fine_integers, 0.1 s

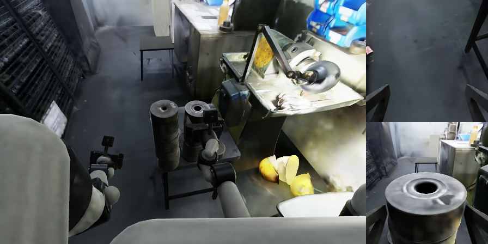R 562 -35 270, 98 18 -1, 18 -98 0, 88. L 577 361 0, 75 10 -66, -2 -98 -18, 89. Base. Camera 64 58 724, 72 -5 -69, -3 -100 4
56167,-3543,26959,-21331,-1961,-21211,8836,57716,36080,-48,-27212,1387,-12194,8933,0,0,0

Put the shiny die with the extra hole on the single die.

56553,-3477,26681,-21395,-1959,-21150,8956,57715,36080,-41,-27212,1387,-12194,8933,-3,-4,3
